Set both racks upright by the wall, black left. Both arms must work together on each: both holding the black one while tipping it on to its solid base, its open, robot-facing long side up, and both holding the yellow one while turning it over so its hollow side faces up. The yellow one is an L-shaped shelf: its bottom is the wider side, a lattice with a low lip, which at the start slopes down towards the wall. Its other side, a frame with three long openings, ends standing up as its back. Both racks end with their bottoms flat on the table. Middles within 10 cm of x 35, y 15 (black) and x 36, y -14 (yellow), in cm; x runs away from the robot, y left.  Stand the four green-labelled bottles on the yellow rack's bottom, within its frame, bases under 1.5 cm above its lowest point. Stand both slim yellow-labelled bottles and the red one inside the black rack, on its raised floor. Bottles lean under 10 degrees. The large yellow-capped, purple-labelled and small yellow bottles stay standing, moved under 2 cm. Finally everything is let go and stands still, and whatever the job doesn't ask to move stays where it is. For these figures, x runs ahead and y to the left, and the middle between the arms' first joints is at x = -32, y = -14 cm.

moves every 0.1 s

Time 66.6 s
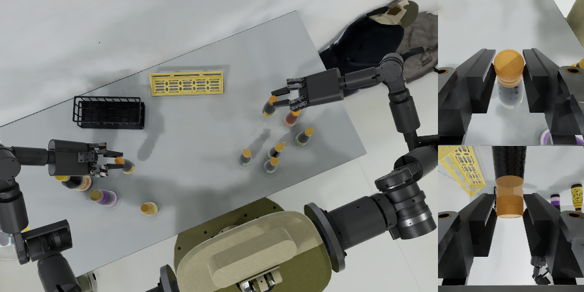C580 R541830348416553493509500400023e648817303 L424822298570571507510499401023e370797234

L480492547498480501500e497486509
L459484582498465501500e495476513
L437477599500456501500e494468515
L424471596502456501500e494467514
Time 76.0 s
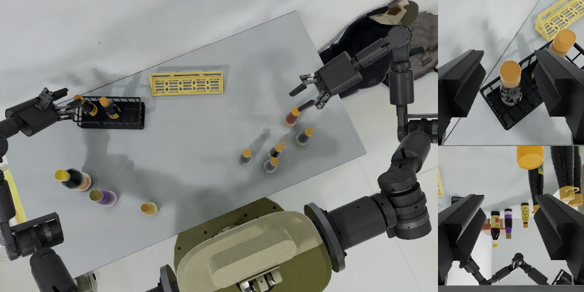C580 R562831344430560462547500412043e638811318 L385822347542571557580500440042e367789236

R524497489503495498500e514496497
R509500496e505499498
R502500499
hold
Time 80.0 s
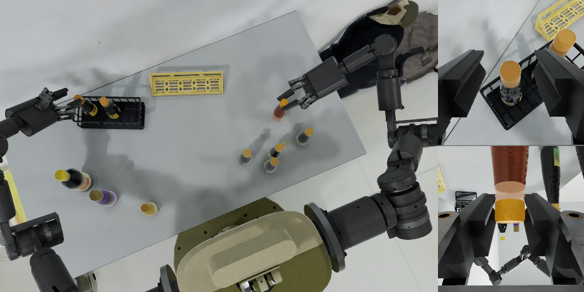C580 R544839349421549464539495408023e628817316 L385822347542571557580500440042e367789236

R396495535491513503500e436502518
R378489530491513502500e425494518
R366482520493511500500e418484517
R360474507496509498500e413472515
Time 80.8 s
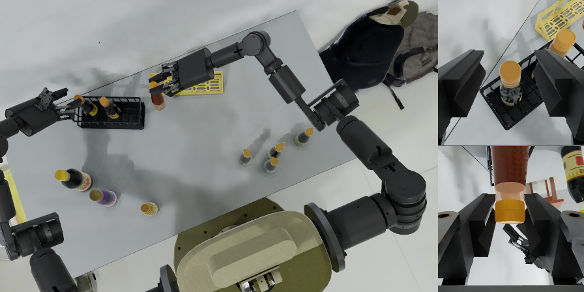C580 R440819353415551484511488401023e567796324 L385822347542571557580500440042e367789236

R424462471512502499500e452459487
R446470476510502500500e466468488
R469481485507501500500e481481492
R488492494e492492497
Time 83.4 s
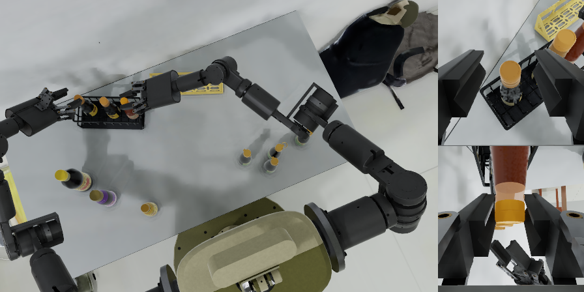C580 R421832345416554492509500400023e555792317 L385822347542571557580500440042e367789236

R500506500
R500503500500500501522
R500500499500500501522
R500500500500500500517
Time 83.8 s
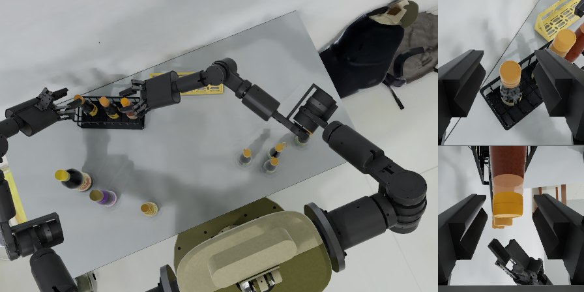C580 R420832345415552492509501400041e555792317 L385822347542571557580500440042e367789236

Re500496503
hold
hold
hold
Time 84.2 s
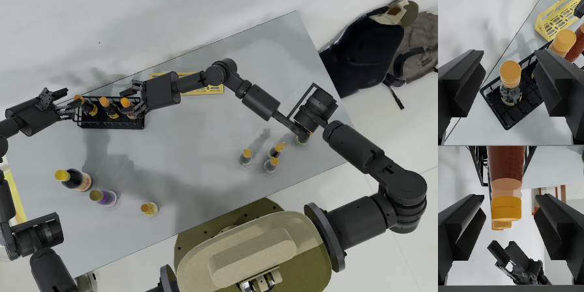C580 R420833345415552492509500400043e555792317 L385822347542571557580500440042e367789236

R502495500
R504488500
R505487501
R505488501
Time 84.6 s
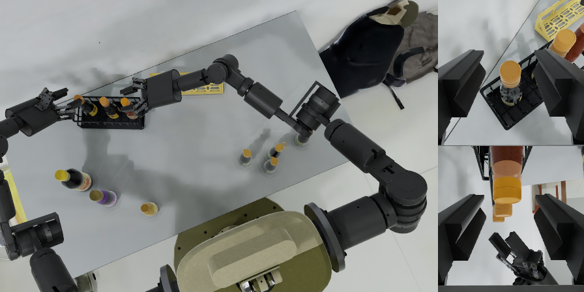C580 R422828345415552492509500400043e557792319 L385822347542571557580500440042e367789236

R505488501
R505487501
R505487501
R503493500
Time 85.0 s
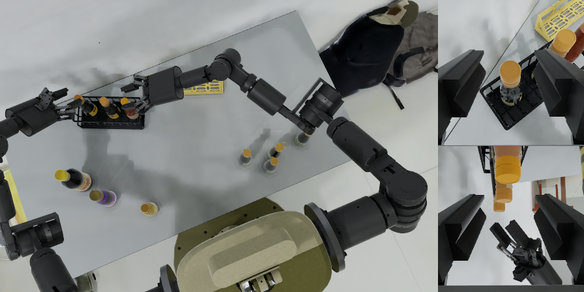C580 R423822345415552492509500400043e559791321 L385822347542571557580500440042e367789236

hold
hold
hold
hold
hold
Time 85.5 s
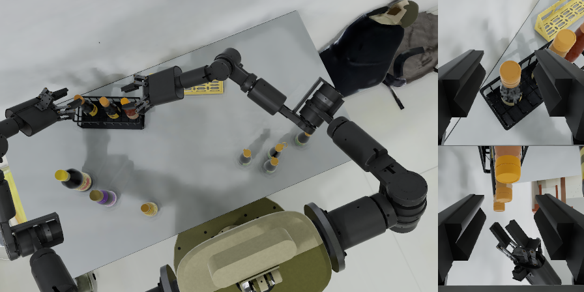C580 R424822345415552492509500400043e559791321 L385822347542571557580500440042e367789236

hold
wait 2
R505501500500498500500e503500502
R518504498502494498500e511502508
R536510493505488496500e522503514
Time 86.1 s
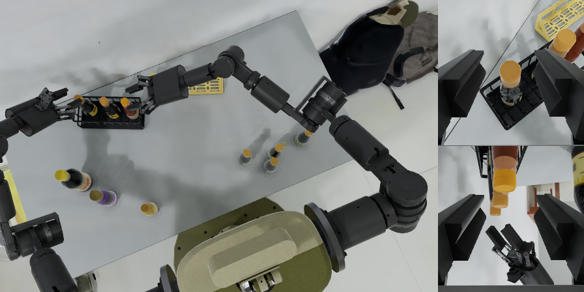C580 R429824344417554488516502401043e563792324 L385822347542571557580500440042e367789236

R554514487507482494500e533504520
R571518481507478493500e542503523
R586520473507474492500e549502523
R599521467506470491500e553500521
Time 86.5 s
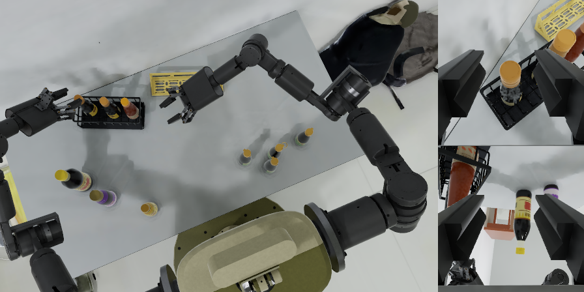C580 R461832333432565466551509414043e581793332 L385822347542571557580500440042e367789236

R608519462504468491500e555497518
R612514460502469492500e555496514
R608509462500471493500e552495510
R595505467498475494500e544494506
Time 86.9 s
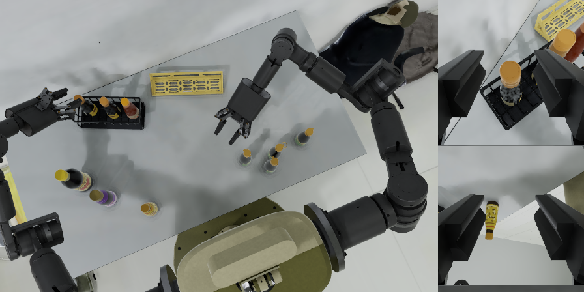C580 R506837316460572443584504446043e601791337 L385822347542571557580500440042e367789236

R574501474497482495500e533495503
R544499485498490497500e520497501
R517499494499496499500e508499500
R503500499
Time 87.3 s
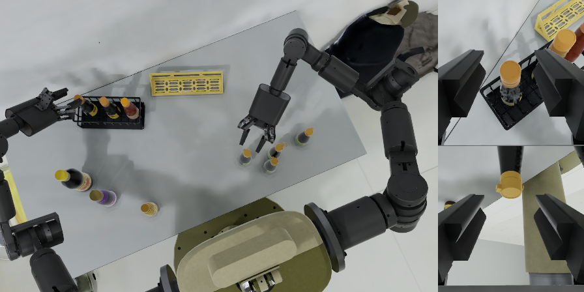C580 R522837311471572437591500458043e609790338 L385822347542571557580500440042e367789236

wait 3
R499505497
R498510494
R498512494
R498513494
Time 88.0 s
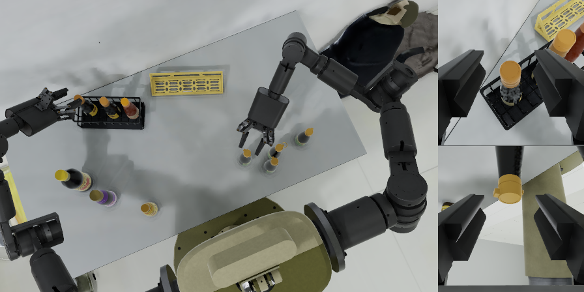C580 R521840309471572437591500458043e609792337 L385822347542571557580500440042e367789236

R497512494
R497511494501499501500
R498510495
R499508495
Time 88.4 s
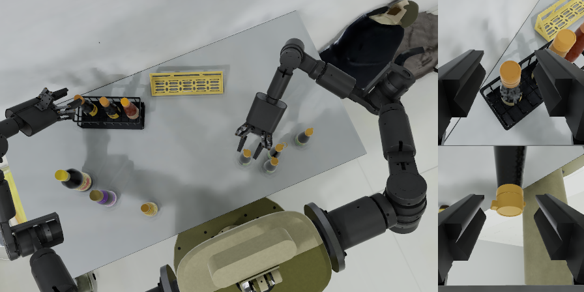C580 R520844306471572437591501459043e610794336 L385822347542571557580500440042e367789236

R498507496
R498505497
R499503499
R500501500
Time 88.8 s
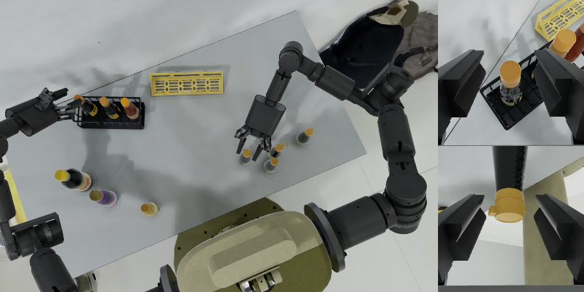C580 R520846305471572437591501459043e609795335 L385822347542571557580500440042e367789236

R500500500500500500474
R500500500500500500474
R500500500500500500483
R500500500500500500495
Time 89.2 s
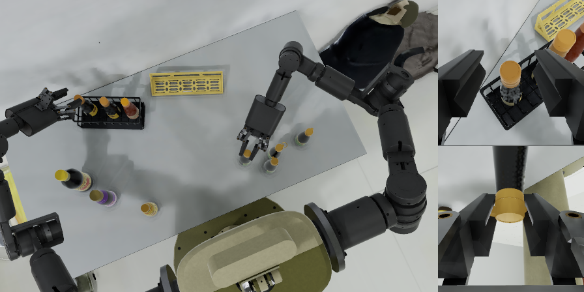C580 R520846305471572437591501459022e609795336 L385822347542571557580500440042e367789236

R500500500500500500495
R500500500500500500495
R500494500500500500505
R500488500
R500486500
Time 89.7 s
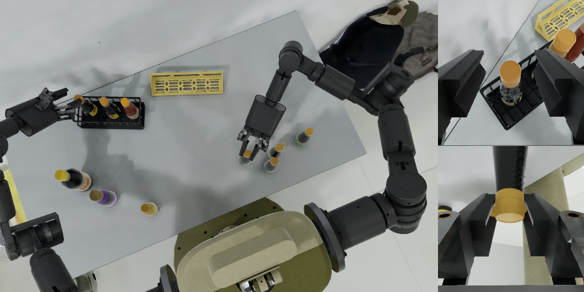C580 R520844305471572437591501459022e609794336 L385822347542571557580500440042e367789236

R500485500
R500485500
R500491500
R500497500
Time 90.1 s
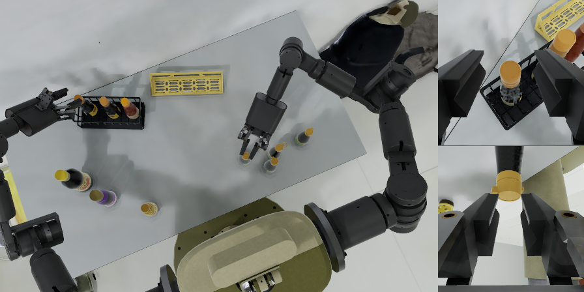C580 R520840305471572437591501459016e609792337 L385822347542571557580500440042e367789236

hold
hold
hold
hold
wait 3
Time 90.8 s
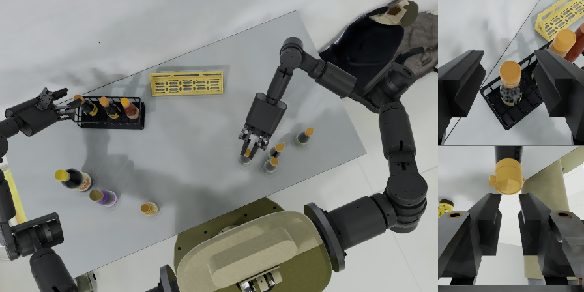C580 R520840305471572437591501459014e609792337 L385822347542571557580500440042e367789236

R500500500500500500531
R500500500500500500531
R500500500500500500522
R500500500500500500505
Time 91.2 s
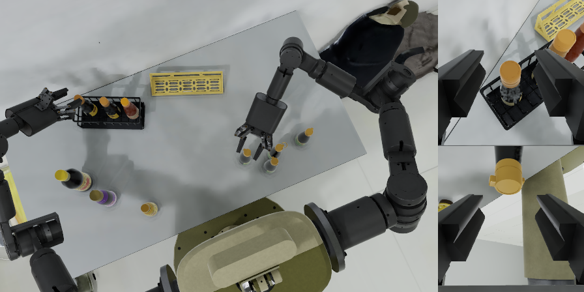C580 R520840305471572437591501459045e609792337 L385822347542571557580500440042e367789236

hold
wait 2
R500506501
R500512501
R500512501
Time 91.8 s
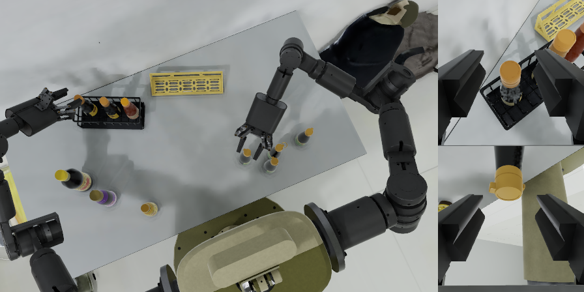C580 R520842305471572437591501459045e609793336 L385822347542571557580500440042e367789236

R500512501
R499511501
R499510501499501499500
R500508501
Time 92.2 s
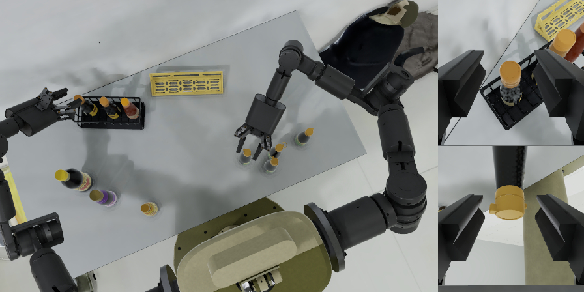C580 R520846306471572437591500458045e609795336 L385822347542571557580500440042e367789236

R500504500
hold
R500500500500500500472
R500500500500500500472
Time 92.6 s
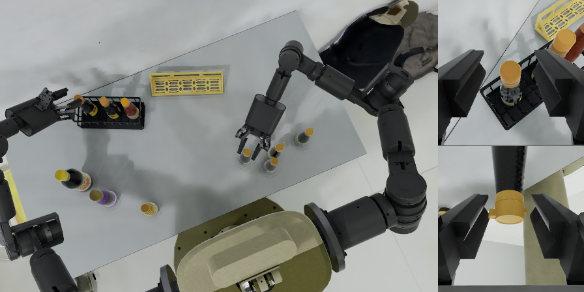C580 R520846306471572437591500458029e609795335 L385822347542571557580500440042e367789236

R499500500500500500481
R500500501500500500495
R500500500500500500495
R500500500501500500495
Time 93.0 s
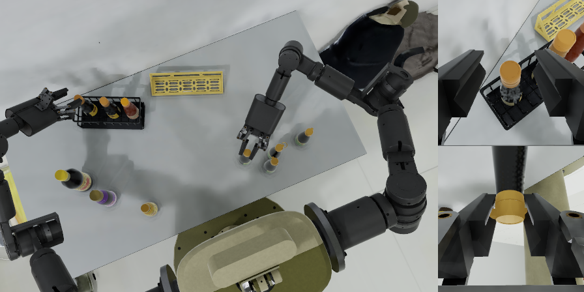C580 R520846306471572437591500458022e609795336 L385822347542571557580500440042e367789236

R500494500500500500505
R500489500
R500486500
R500485500
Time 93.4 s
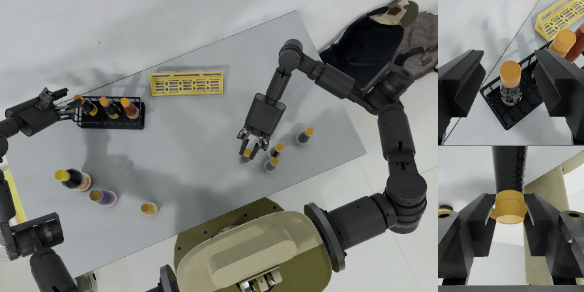C580 R520843306471572437591500458022e609794336 L385822347542571557580500440042e367789236

R500485500
R500491500
R500497500
hold
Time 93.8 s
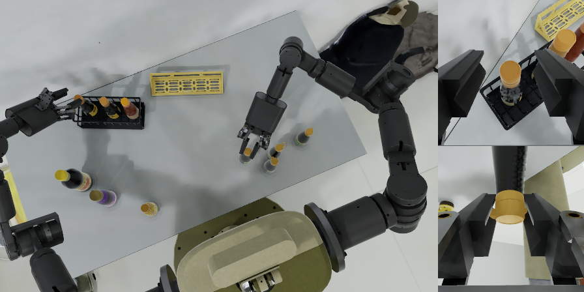C580 R520840306471572437591500458022e608793337 L385822347542571557580500440042e367789236

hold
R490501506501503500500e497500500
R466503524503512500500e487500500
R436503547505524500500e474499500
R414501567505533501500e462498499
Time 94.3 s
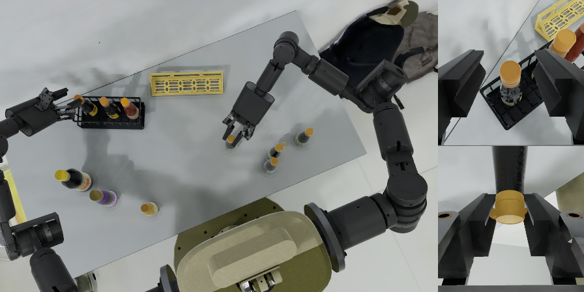C580 R501841320457575449577501436022e600792337 L385822347542571557580500440042e367789236

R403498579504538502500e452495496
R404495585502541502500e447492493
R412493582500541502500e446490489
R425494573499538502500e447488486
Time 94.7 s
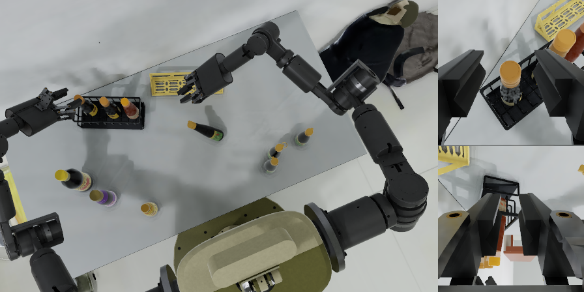C580 R463839356434574485526502403015e581789334 L385822347542571557580500440042e367789236

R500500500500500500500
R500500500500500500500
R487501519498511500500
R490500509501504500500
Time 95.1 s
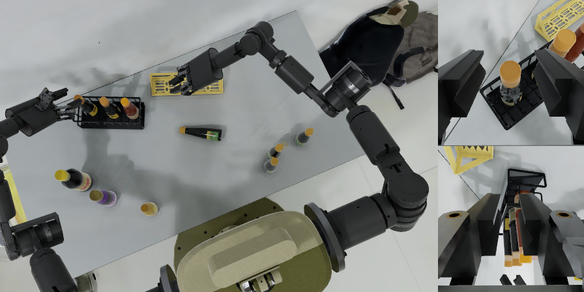C580 R459838360433573489518503402015e576788333 L385822347542571557580500440042e367789237

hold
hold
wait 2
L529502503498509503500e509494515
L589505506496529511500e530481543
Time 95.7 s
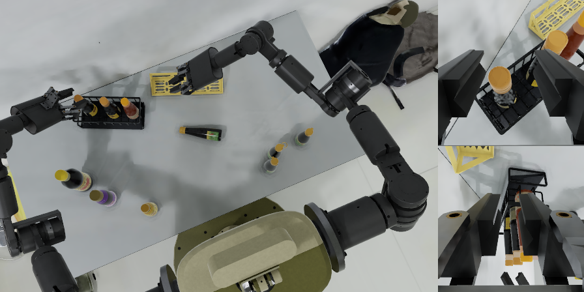C580 R459838360433573489518503402015e576788333 L395823347545574549572502431042e370787241

L627501501496543518500e548468560
L600496495498536516500e543471547
L542496497500516507500e520486520
L507499499
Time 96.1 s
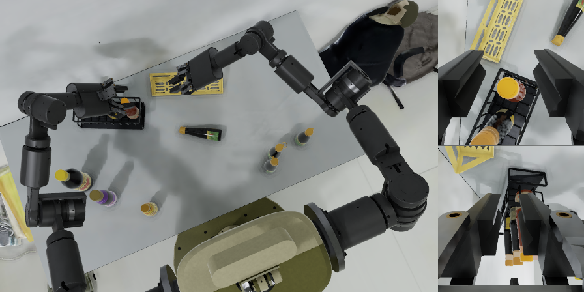C580 R459838360433573489518503402015e576788333 L428822346549582529539510408042e384778256

hold
hold
hold
L513517498498504503500e509505504
L548556490496514509500e532518513
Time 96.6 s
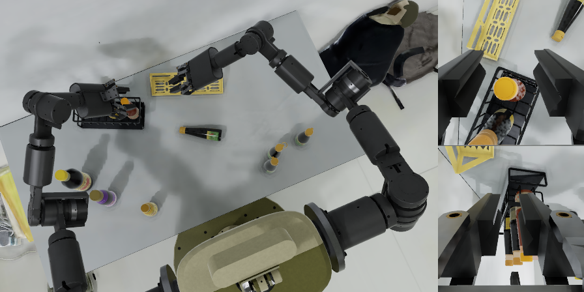C580 R459838360433573489518503402015e576788333 L432829345546585526534510406042e388780258

L587589478496526515500e557532518
L606594467498533517500e572536516
L600573466501532514500e569529510
L569542476502522508500e548518504
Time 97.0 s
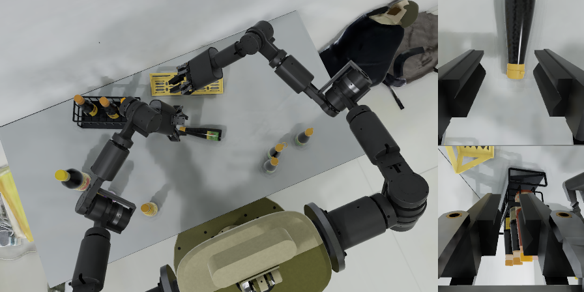C580 R459838360433573489518503402015e576788333 L471862332534594507489511401042e412792263

L529515490502509503500e519507500
L505503498
hold
hold
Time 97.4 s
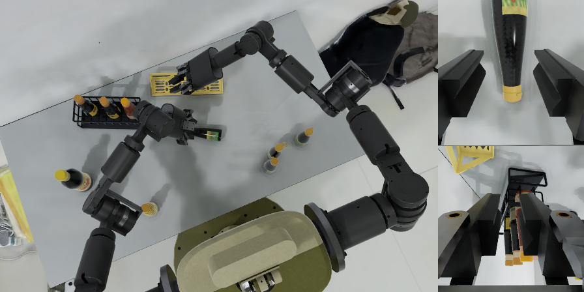C580 R459838360433573489518503402015e576788333 L475864330533594506484512402042e416793263

hold
L502505501500499500518
L505511501500499500518
L506513500500499500513
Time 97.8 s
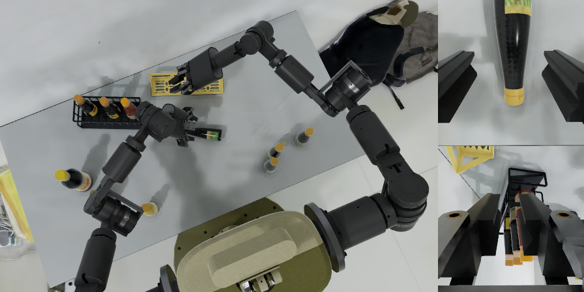C580 R459838360433573489518503402015e576788333 L476867331532594507485513402057e417794262

L506513500
L506513500500499499500
L504508499
L503508500
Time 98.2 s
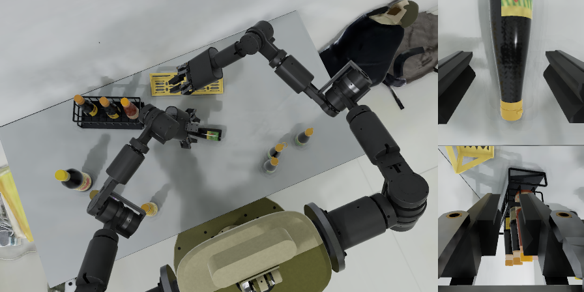C580 R459838360433573489518503402015e576788333 L478871331533594507487512402058e419796262

L504511501
L505513501
L505514501
L504510500
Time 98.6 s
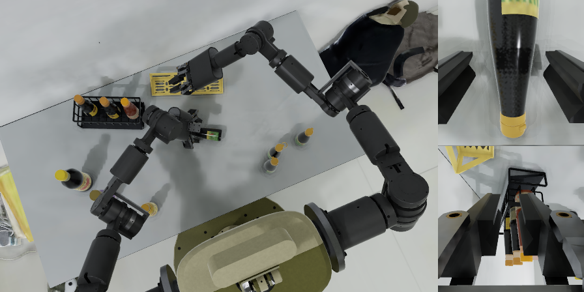C580 R459838360433573489518503402015e576788333 L480876331533594507487512402058e421797262

L503506500
L502504500
L501502500
hold
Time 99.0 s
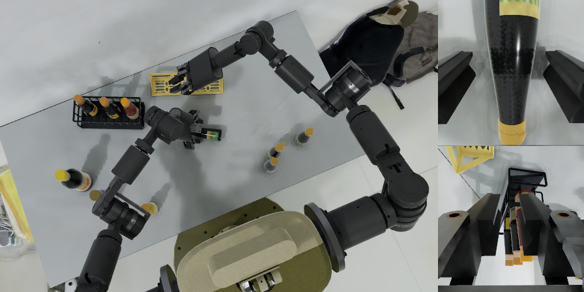C580 R459838360433573489518503402015e576788333 L480878331533594507487512402058e422797261

L500500500500500500460
L500500500500500500460
L500500500500500500460
L500500500500500500466
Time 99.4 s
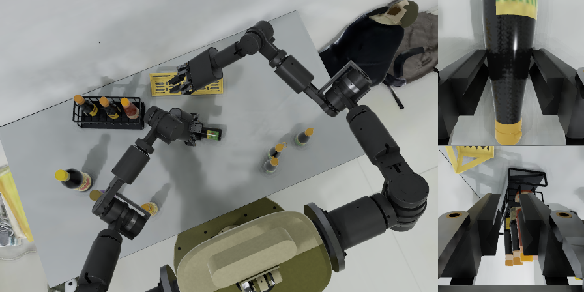C580 R459838360433573489518503402015e576788333 L480878331533594507487512402036e422797261

L500500500500500500466
L500500500500500500466
L500494500
L500488500
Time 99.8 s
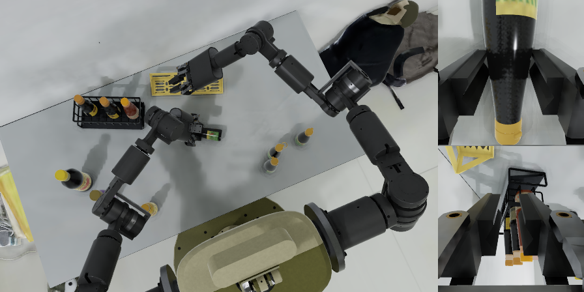C580 R459838360433573489518503402015e576788333 L480877331533594507486512402036e421797261

L500487500
L500486501
L500486500
L500486500
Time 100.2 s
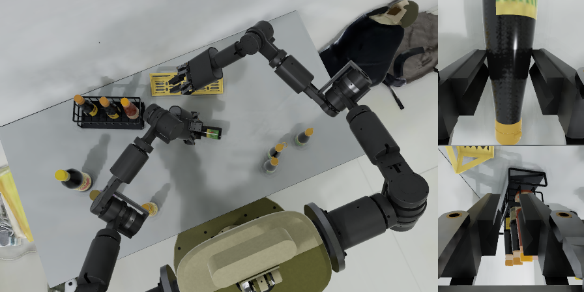C580 R459838360433573489518503402015e576788333 L480871331532594508486513402036e421795262

L500487500
L500486501
L500485500
L500485500
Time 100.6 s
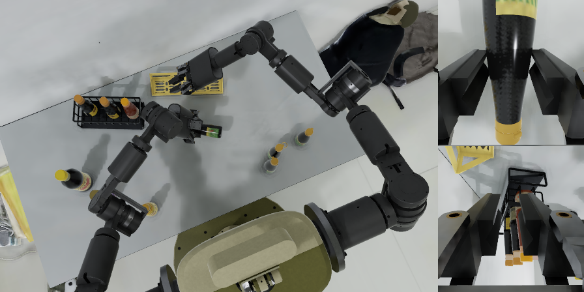C580 R459838360433573489518503402015e576788333 L480865331532594508486513402036e420793263

L500486500
L500487501
L500493501e497492503
L500498500e497494502
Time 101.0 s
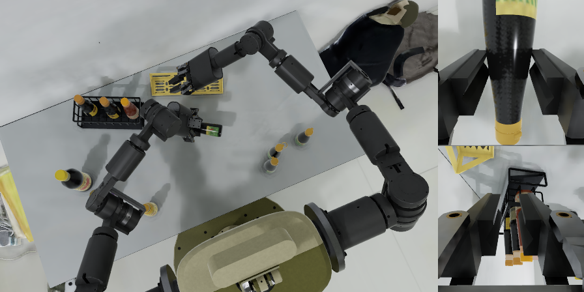C580 R459838360433573489518503402015e576788333 L480861331532594507486512402036e419791264

hold
hold
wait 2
L501500500499499500490e501499501
L502501498498497499490e501499501
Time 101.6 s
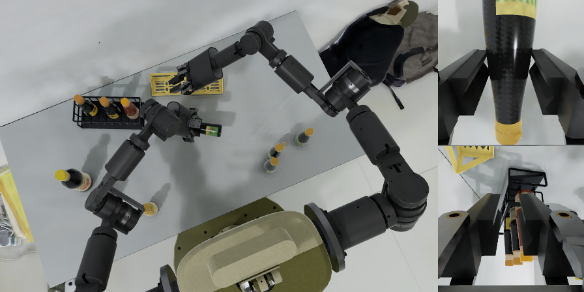C580 R459838360433573489518503402015e576788333 L480861331533594507488512401036e419790264

L504502495496495498490e498501500
L506504493494493496490e498501499
L508505491493490495490e497503499
L510506488491488494490e496503498
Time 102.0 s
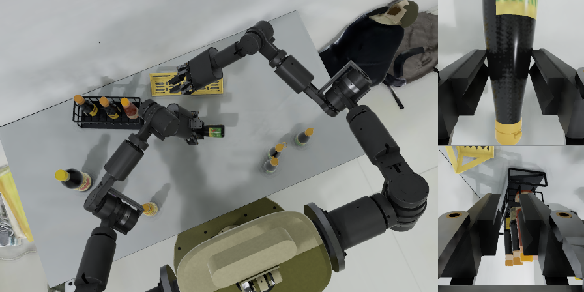C580 R459838360433573489518503402015e576788333 L483862328538593503501503400036e418791264

L510507486489487494490e496503498
L512506486487484493490e496503498
L514506485486482493490e495504498
L514505484484481492490e494504497
